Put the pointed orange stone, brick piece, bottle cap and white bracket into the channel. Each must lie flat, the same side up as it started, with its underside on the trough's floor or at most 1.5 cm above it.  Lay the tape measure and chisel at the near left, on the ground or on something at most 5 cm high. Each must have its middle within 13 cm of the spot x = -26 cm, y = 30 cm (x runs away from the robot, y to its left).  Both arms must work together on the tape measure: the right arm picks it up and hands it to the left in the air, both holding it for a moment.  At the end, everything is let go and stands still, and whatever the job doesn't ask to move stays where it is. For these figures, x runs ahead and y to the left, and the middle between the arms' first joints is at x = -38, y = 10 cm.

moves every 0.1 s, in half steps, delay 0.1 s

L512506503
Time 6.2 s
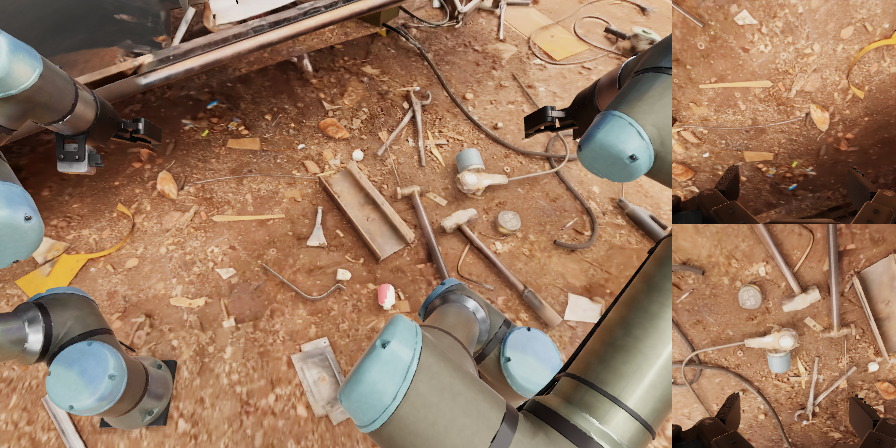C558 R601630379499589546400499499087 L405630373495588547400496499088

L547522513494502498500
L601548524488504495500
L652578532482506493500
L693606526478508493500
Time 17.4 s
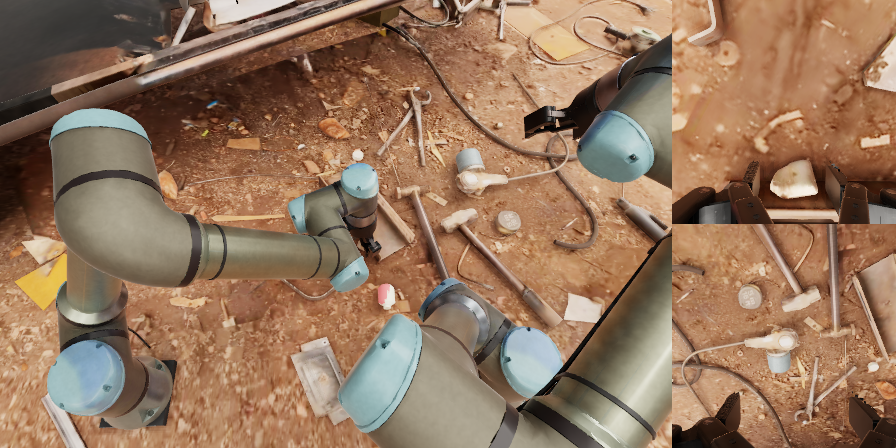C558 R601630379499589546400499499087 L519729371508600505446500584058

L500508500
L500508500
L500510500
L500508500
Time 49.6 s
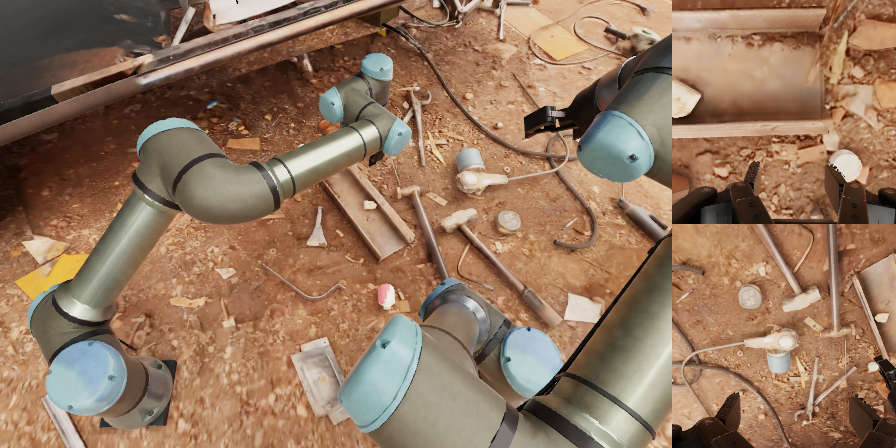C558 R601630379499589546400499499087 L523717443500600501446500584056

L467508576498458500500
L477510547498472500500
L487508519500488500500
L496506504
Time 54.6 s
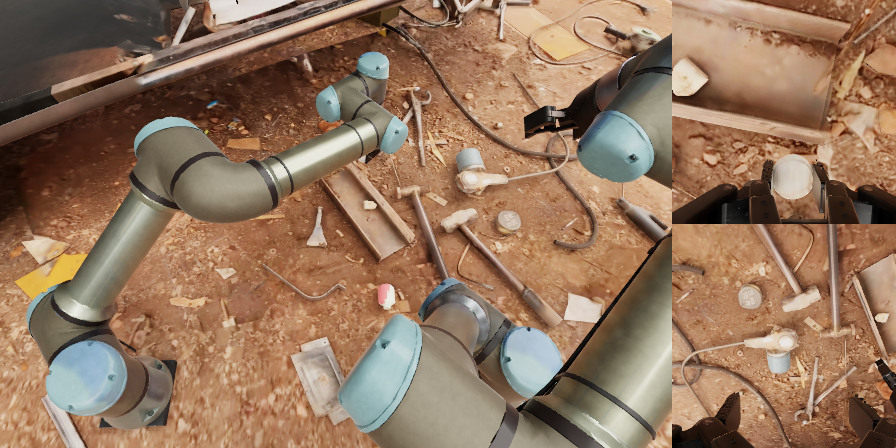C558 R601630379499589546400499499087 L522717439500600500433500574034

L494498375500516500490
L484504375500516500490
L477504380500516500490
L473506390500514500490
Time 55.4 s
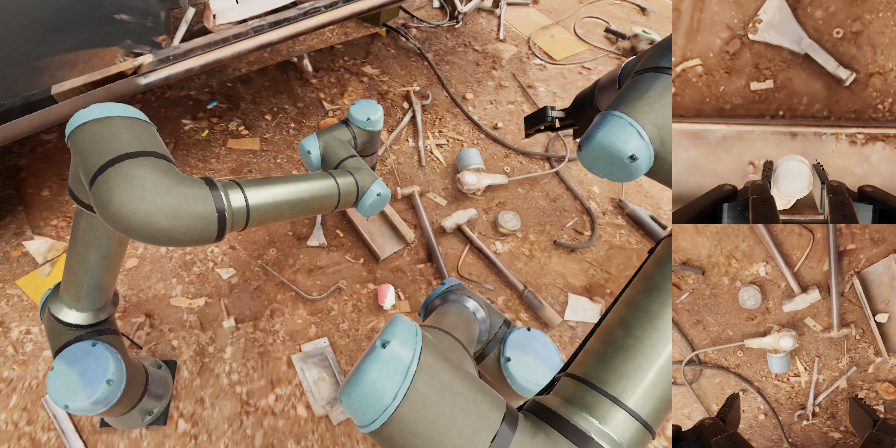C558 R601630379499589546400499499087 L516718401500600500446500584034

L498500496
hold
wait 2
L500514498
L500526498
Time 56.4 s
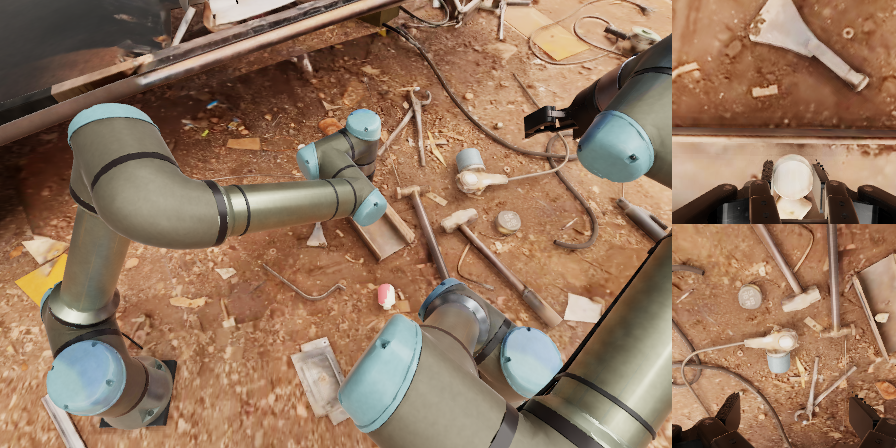C558 R601630379499589546400499499087 L515723400500600500446500584034

L500530500
L498524500
L498520500
L498516500
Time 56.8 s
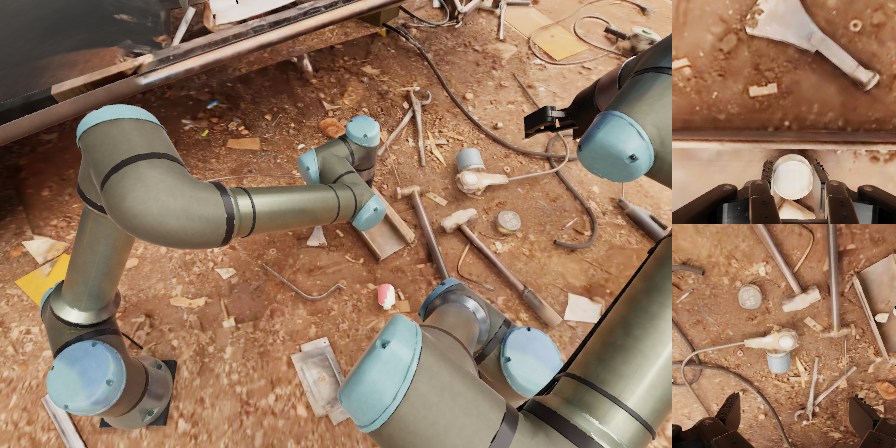C558 R601630379499589546400499499087 L515727400500600500446500584034

L500512500
L500506500500500500514
L500504500500500500513
L498498500500500500513
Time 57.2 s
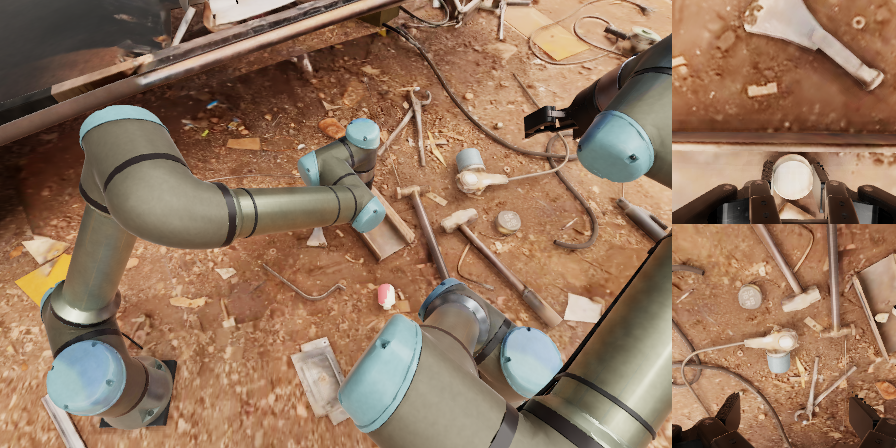C558 R601630379499589546400499499087 L515729400500600500446500584036

L498494500500500500510
L498482500
L500474500
L500466500
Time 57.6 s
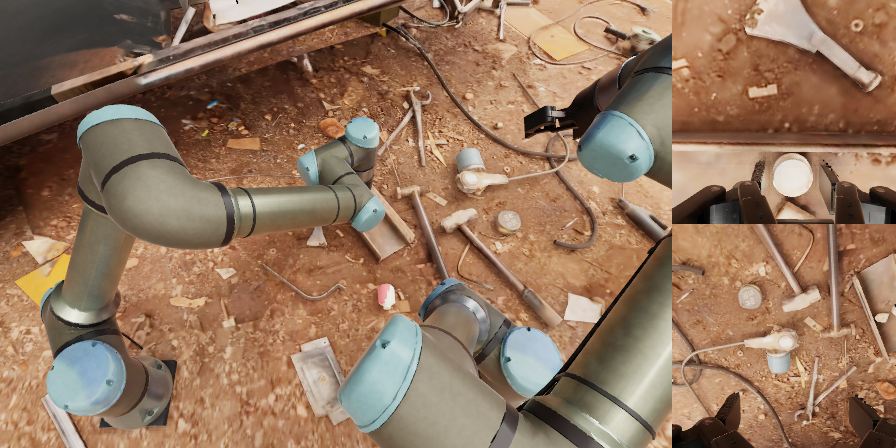C558 R601630379499589546400499499087 L515727399500600500446500584047

L502466502
L502464500
L502466502500500500540
L500468500500500500540
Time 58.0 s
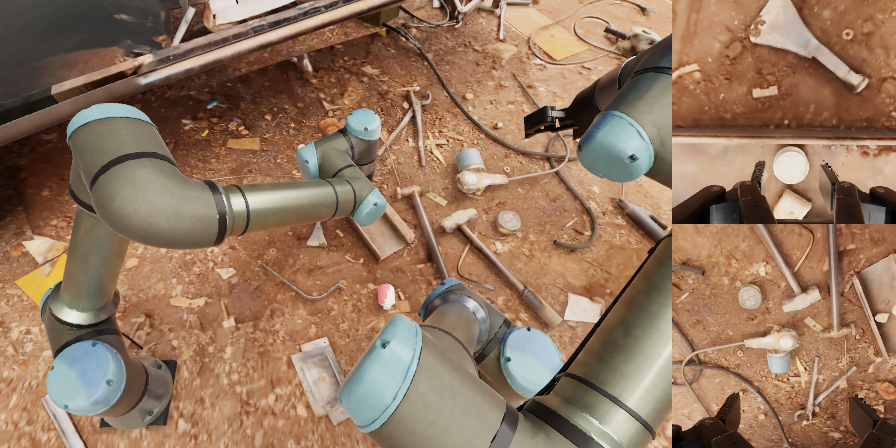C558 R601630379499589546400499499087 L515721399500600500446500584047

L500480502500500500540
L500490500500500500529
L502498502500500500517
L500500502500500500505
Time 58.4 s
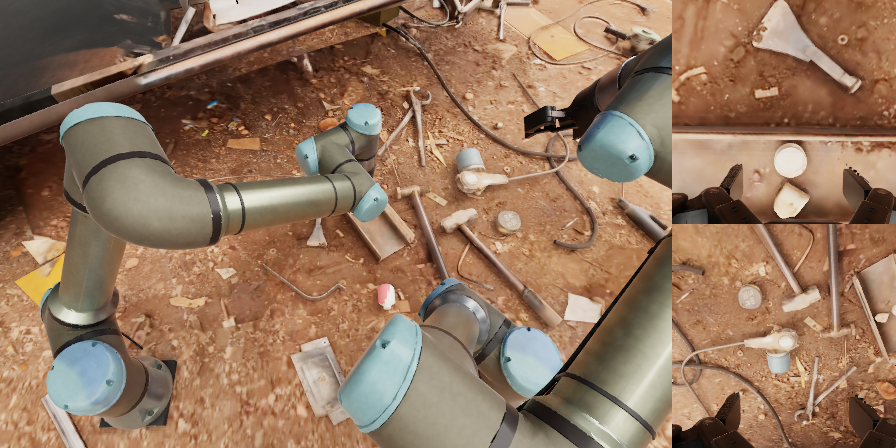C558 R601630379499589546400499499087 L515718399500600500446500584085

L502500502
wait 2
L483502513502494500500
L435504550506478498500
L362506596512454499500
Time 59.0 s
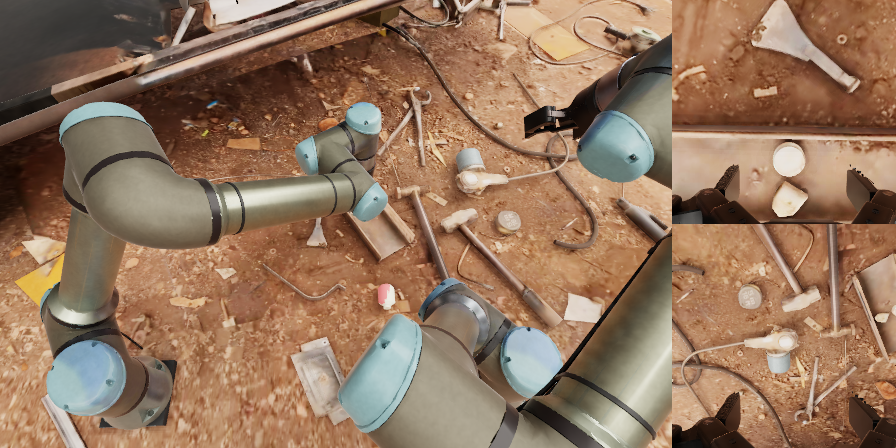C558 R601630379499589546400499499087 L513718401500600501444499583087

L285504633518430497500
L221504643524410495500
L304502592518438497500
L277500576520432497500
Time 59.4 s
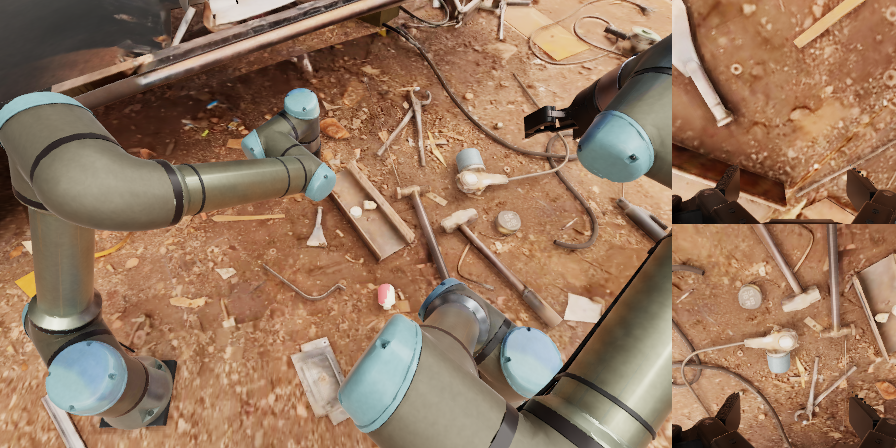C558 R601630379499589546400499499087 L475719423499599512415493551087

L228498563524418495500
L254498553520428495500
L260494523522430495500
L236494500524422495500
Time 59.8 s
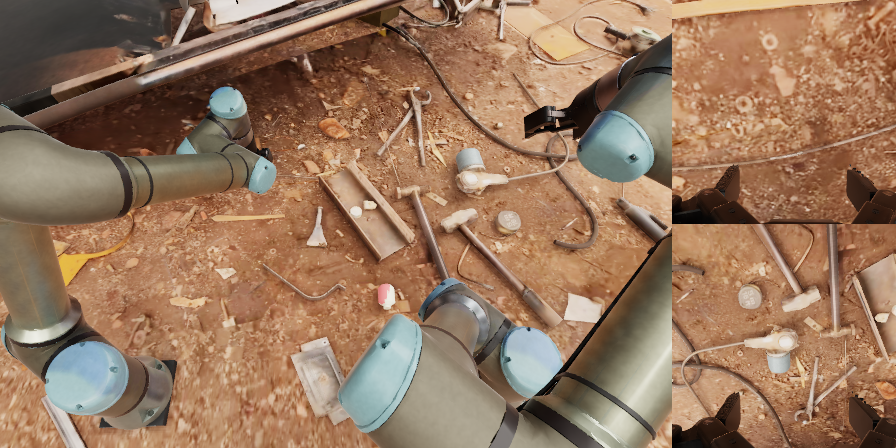C558 R601630379499589546400499499087 L433719433494597524401491509087

L266496493520430497500
L299492476520440497500
L308494460520442497500
L277492444522432497500
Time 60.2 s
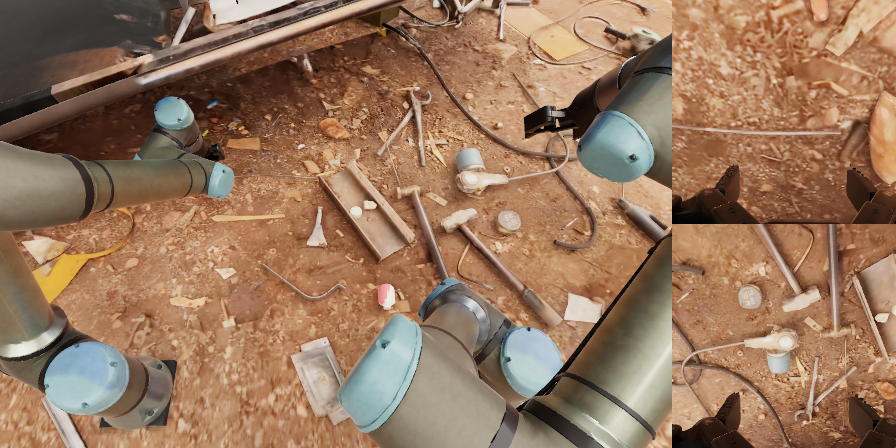C558 R601630379499589546400499499087 L392718431484593532406495466087

L366494460514458499500
L441496480506482500500
L486498495
hold
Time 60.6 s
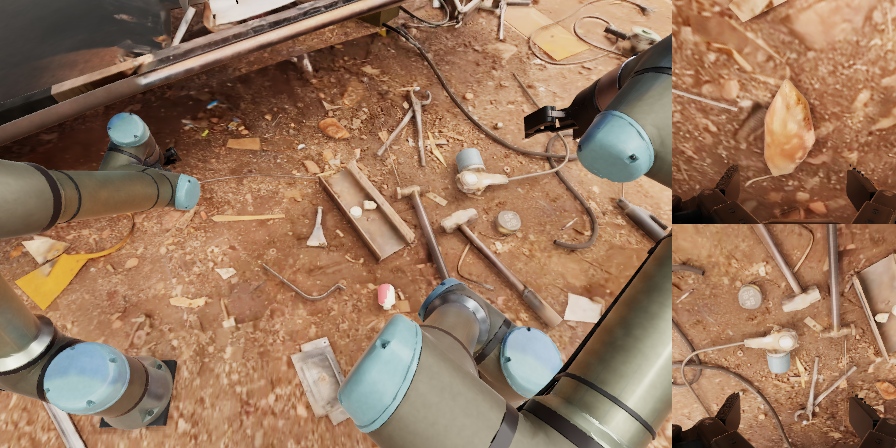C558 R601630379499589546400499499087 L369717425476591535417500444087

hold
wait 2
L500512502500502500500
L500524504500504500500
L502534504500506500500
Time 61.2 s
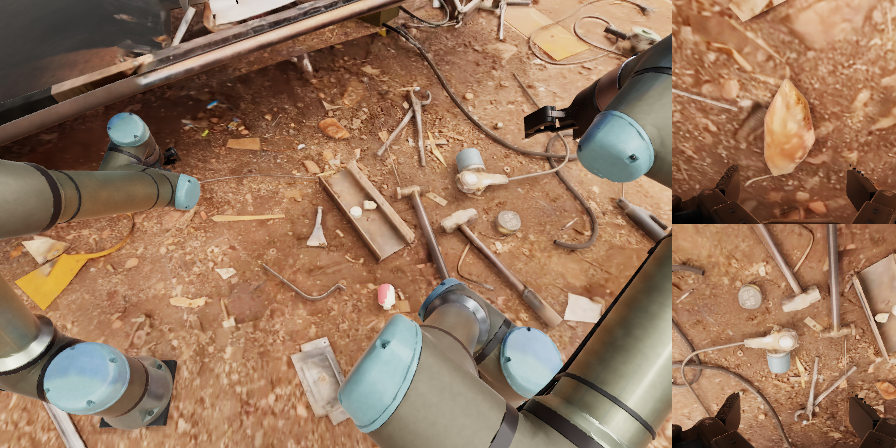C558 R601630379499589546400499499087 L369718425476591535417500444087

L500532502
L500532500
L498534500
L498536498
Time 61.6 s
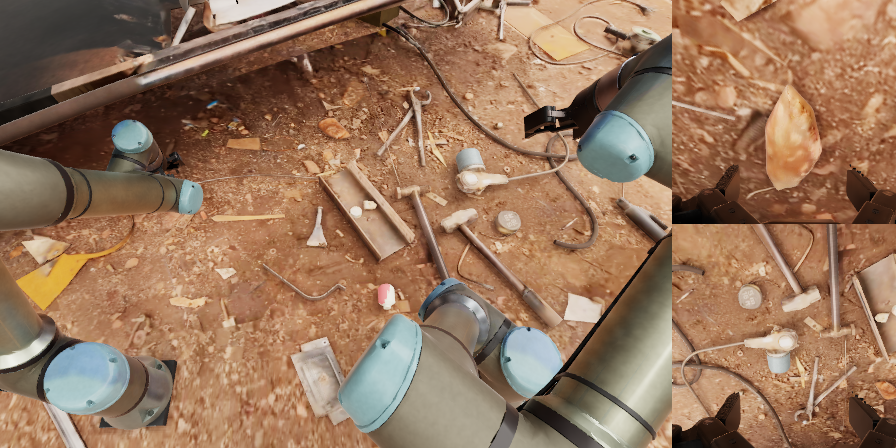C558 R601630379499589546400499499087 L369723426477591536416500446087

L498536498
L500530498
L500526498
L500520498
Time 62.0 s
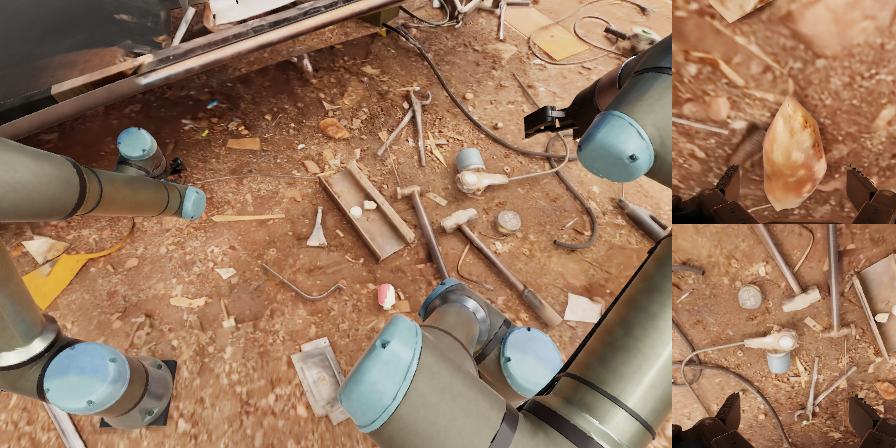C558 R601630379499589546400499499087 L369729426477591536416500446087

L500516498
L500512498
L500508498500502500460
L500504498500502500460
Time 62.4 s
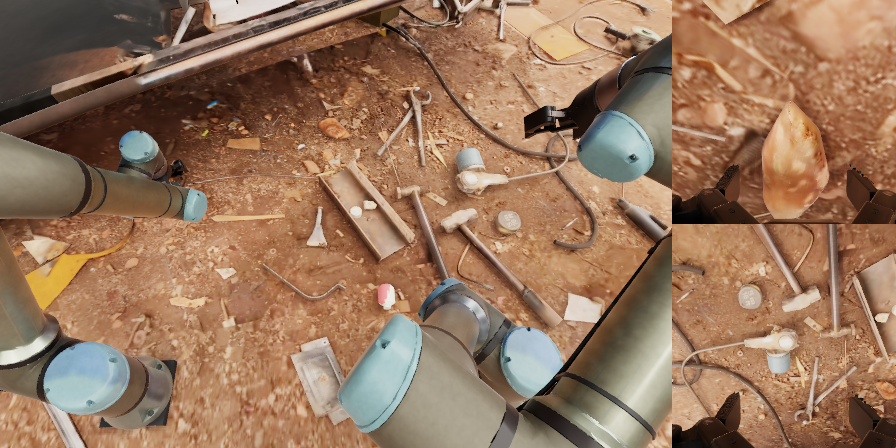C558 R601630379499589546400499499087 L369731426477591536416500446087

L500502498500502500460
L498502498498500500460
L498502498498500500460
L498500500500500500460
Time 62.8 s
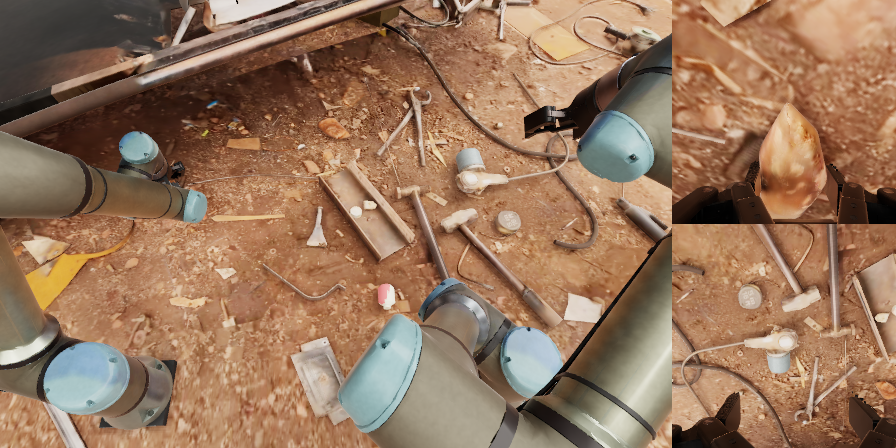C558 R601630379499589546400499499087 L369731426477591536416500446055

L498492500500500500460
L498484500500500500460
L498474498
L500470500
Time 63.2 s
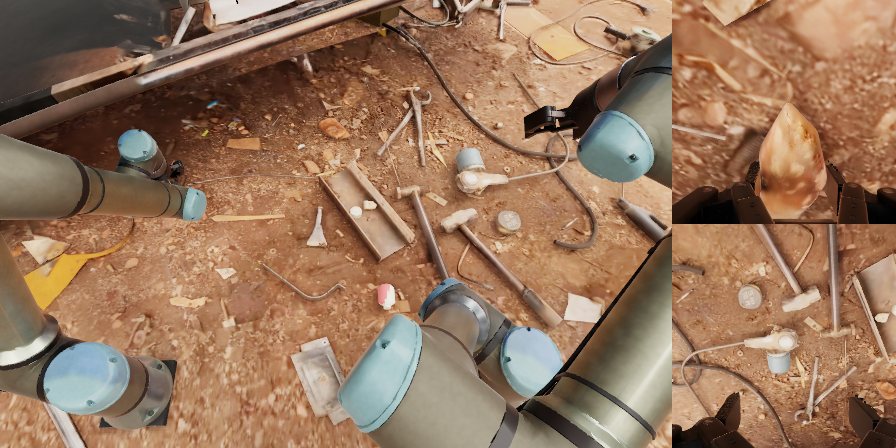C558 R601630379499589546400499499087 L369729426477591535416500446055

L500466500
L500466502
L500466500
L500466500
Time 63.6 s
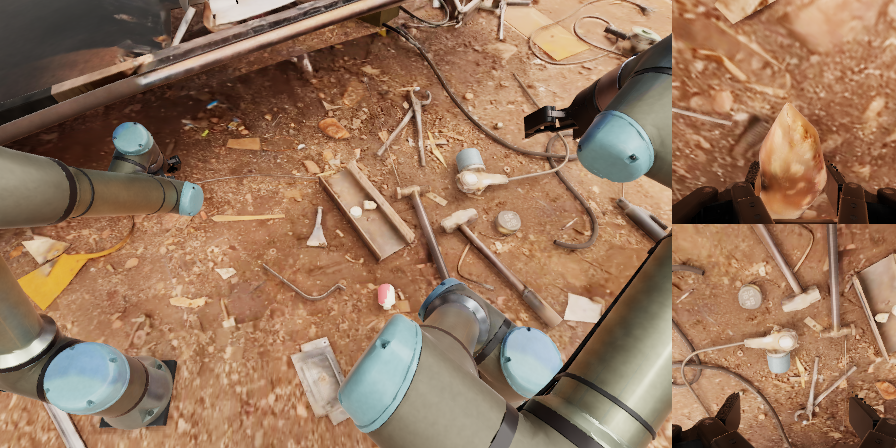C558 R601630379499589546400499499087 L369723426477591535416500446055

L500466500
L500466502
L500480502
L500492500
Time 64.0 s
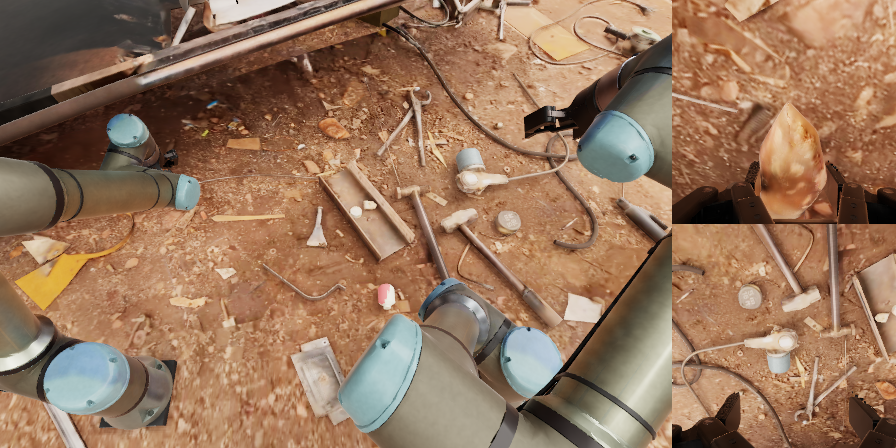C558 R601630379499589546400499499087 L369718426477591535416500446055

hold
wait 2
L515500509
L560500532
L629502560498500498490
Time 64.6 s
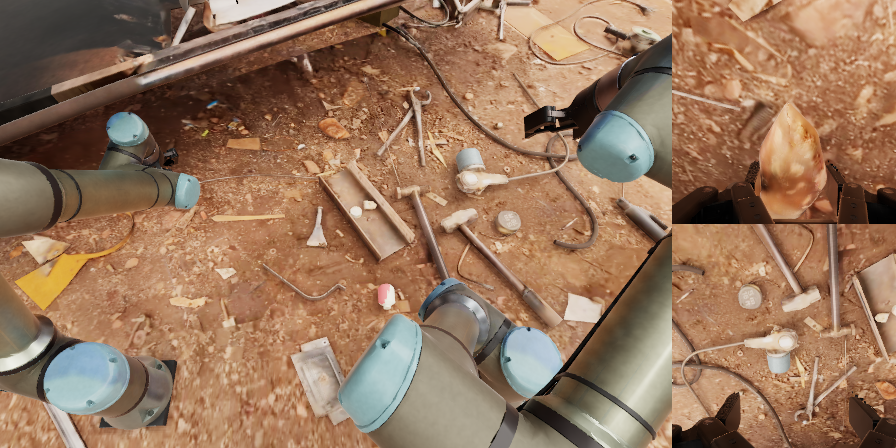C558 R601630379499589546400499499087 L371717427477591535416500446055

L700502577496500496490
L762502578494500496490
L809502561
L708504533
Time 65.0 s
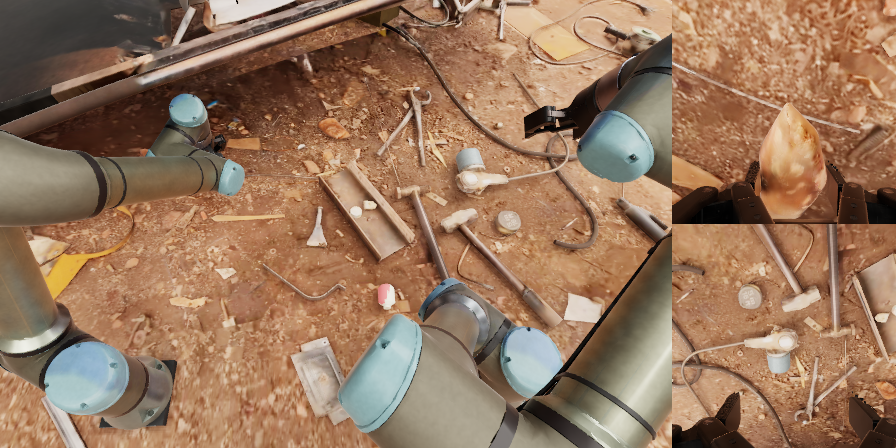C558 R601630379499589546400499499087 L409717440479592533416501446055

L722504510
L757502486500498502490
L731500486
L713502463
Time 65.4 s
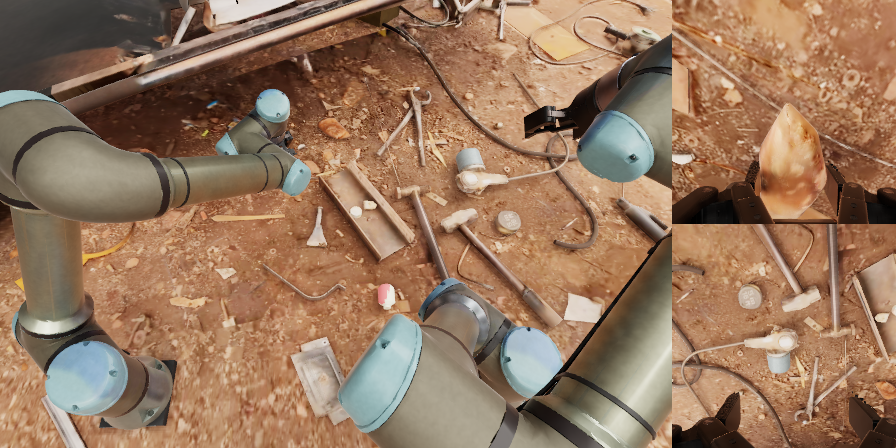C558 R601630379499589546400499499087 L455717441479592533416500446055

L716502443502500502490
L696500448
L652502445504500502490
L628502446504500502490
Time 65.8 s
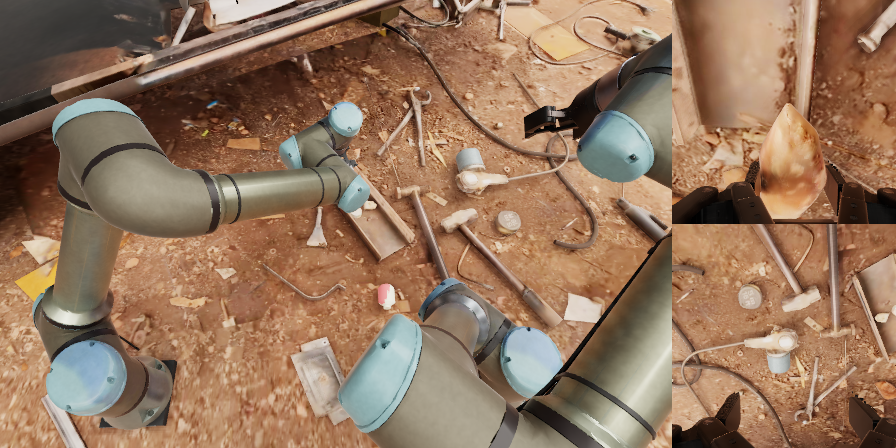C558 R601630379499589546400499499087 L489717433478591534416500446055

L632502444
L554502473
L512502493
hold
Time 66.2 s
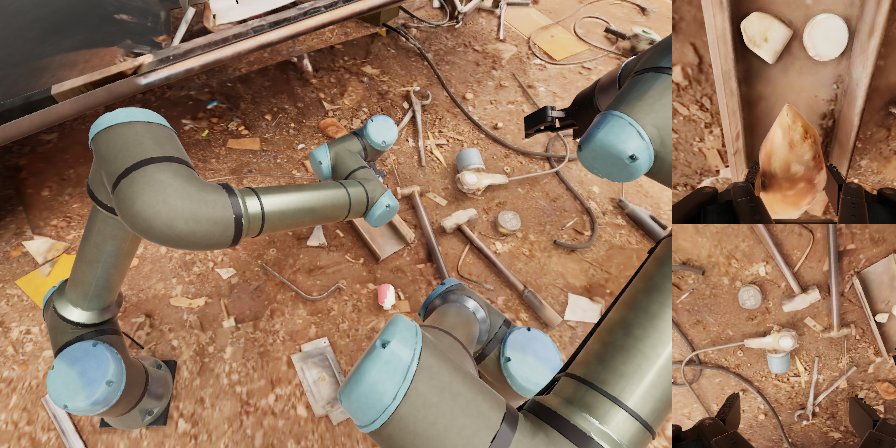C558 R601630379499589546400499499087 L507717425478591536416500446055

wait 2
L498514500
L498526500
L500534500
L500534502
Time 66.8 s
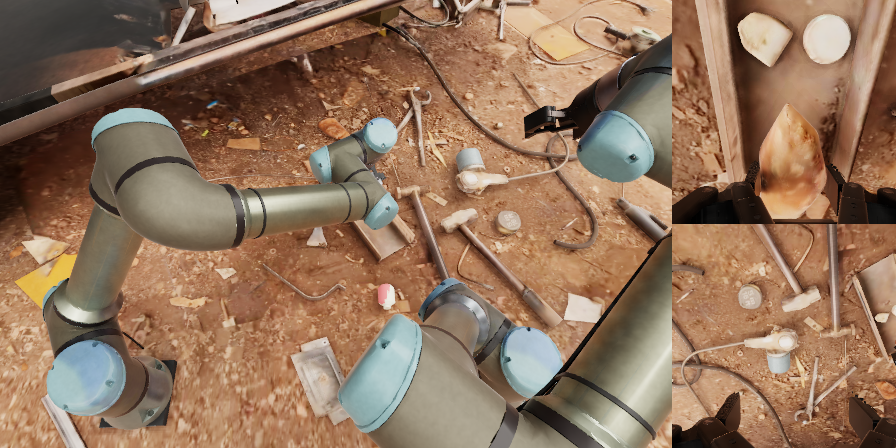C558 R601630379499589546400499499087 L507720425478591536416500446055

L500534502
L498536500
L498528500
L498520500
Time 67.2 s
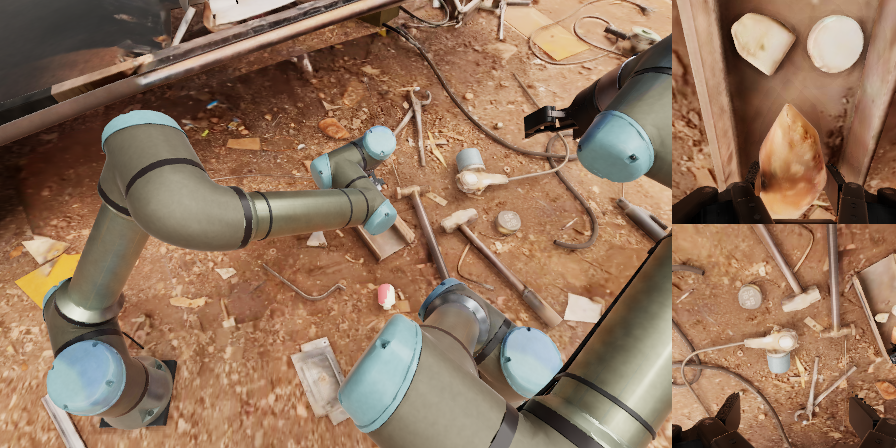C558 R601630379499589546400499499087 L507725425478591536416500446055

L500516502
L500514500
L500512500
L498504500500500500514
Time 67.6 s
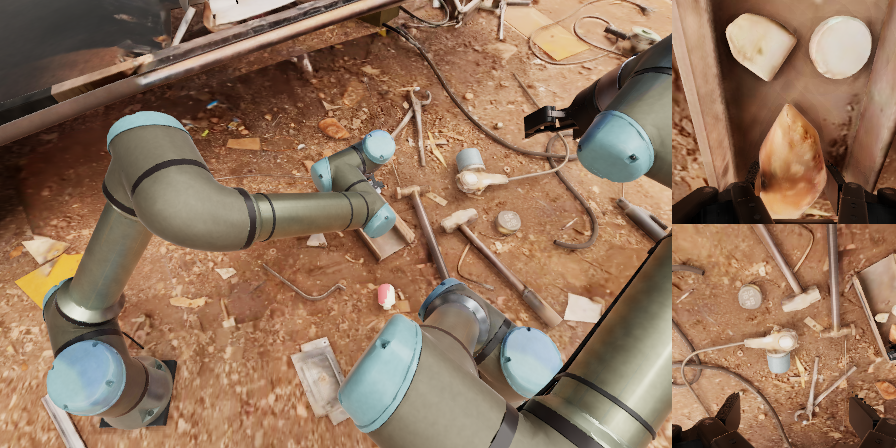C558 R601630379499589546400499499087 L507728425478591536416500446055

L498502500500500500513
L498496500500500500513
L500490502500500500510
L500478502
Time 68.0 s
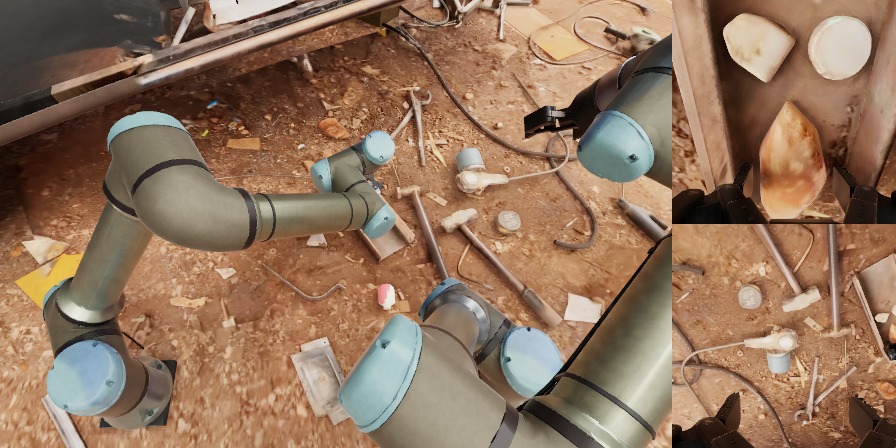C558 R601630379499589546400499499087 L506728425477591535416500446068

L502470502
L500464502
L500464502
L500464502
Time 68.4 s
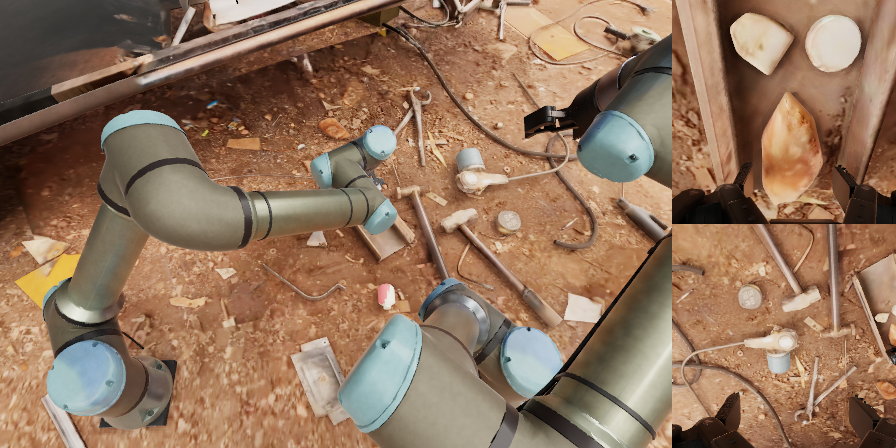C558 R601630379499589546400499499087 L506724425477591535416500446068

L500476502
L500478502500500500519
L500474500500500500519
L500476502500500500519
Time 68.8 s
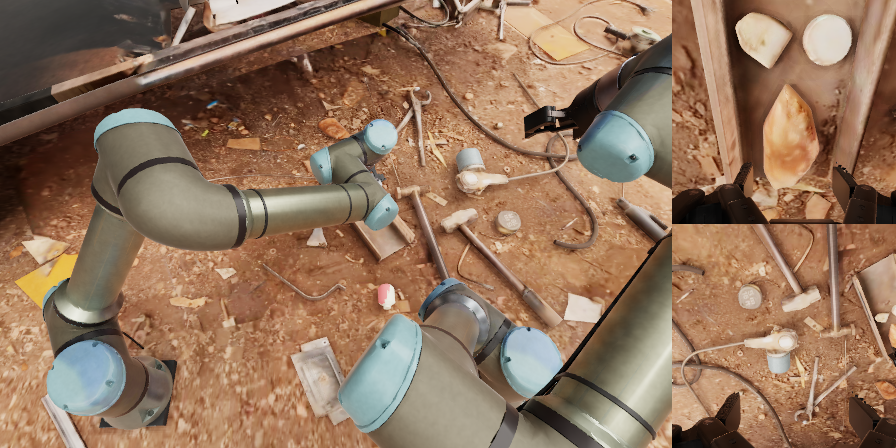C558 R601630379499589546400499499087 L506719425477591535416500446074

L500488502500500500507
hold
hold
hold
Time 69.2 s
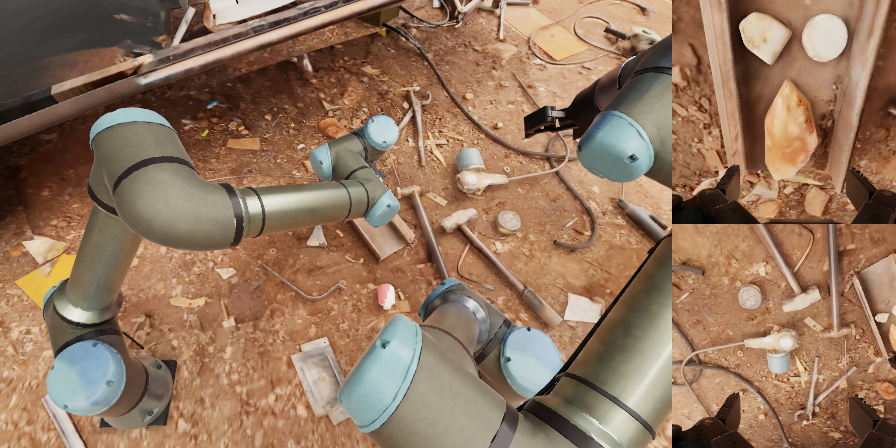C558 R601630379499589546400499499087 L507717425477591535416500446087

hold
R522516505496504500500
R577564513486512501500
R651630513474524502500
R707692497462532504500
R725730466454538505500
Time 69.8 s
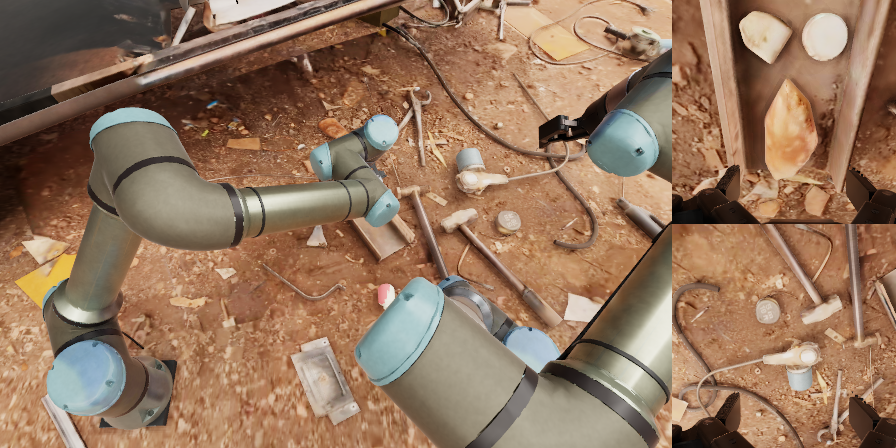C558 R618645381502593536400499508087 L506717425477591535416500446087

R644656467470524504500
R624658446470524506500
R613662427469522508500
R622694403463528512500
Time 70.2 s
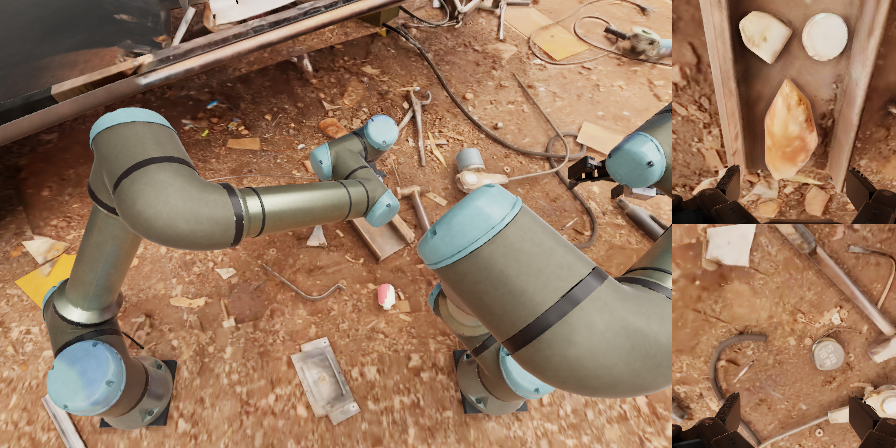C558 R647677374503599514403499526087 L506717425477591535416500446087

R571624428478516507500
R528556466490508503500
R507514490
hold
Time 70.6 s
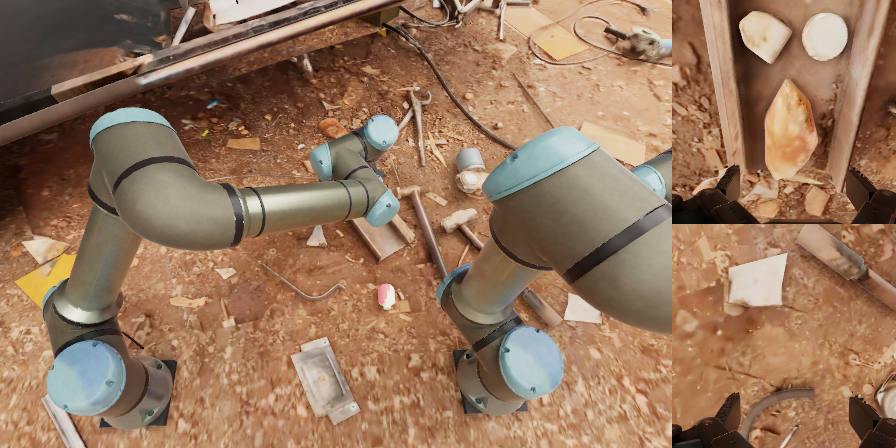C558 R660698363500600501407500535087 L506717425477591535416500446087

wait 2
L502500506
L506498526
L511496555500498500500
L513494583500496500500
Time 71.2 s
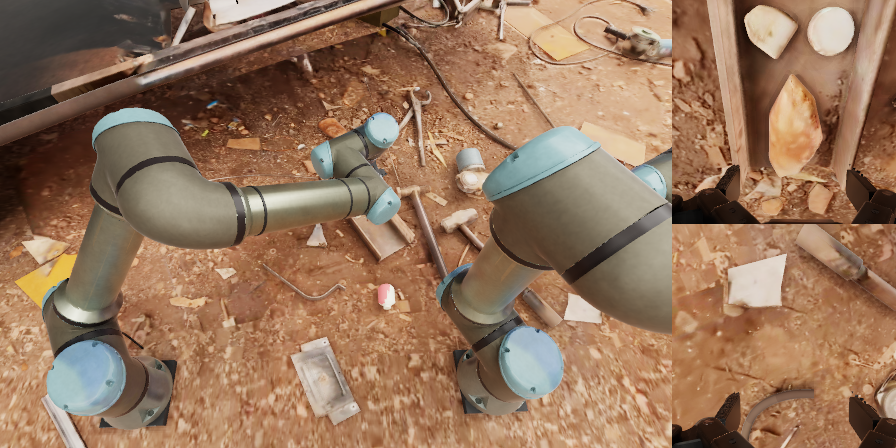C558 R660698362500600500407500536087 L507717428477591535416500446087

L510494603500494500500
L503496620500494500500
L492498632500492500500
L481500637500492500500
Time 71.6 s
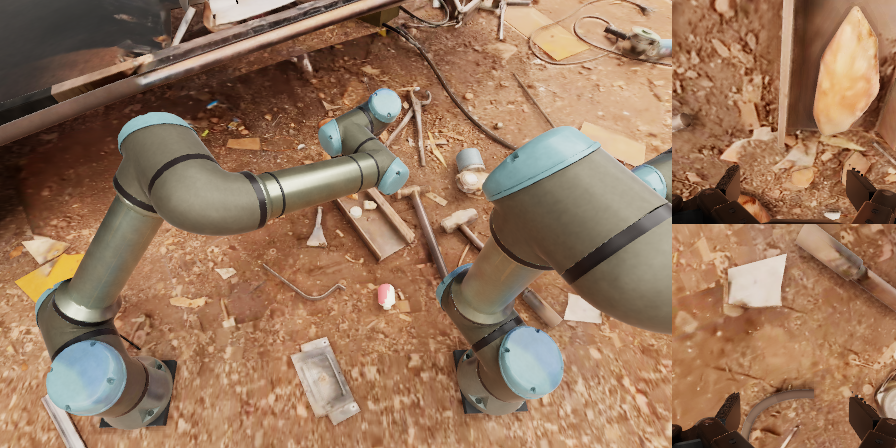C558 R660698362500600500407500536087 L508716448476591535418500443087

L470500634500492500500
L460504628500494500500
L453506615500494500500
L450506599500494500500
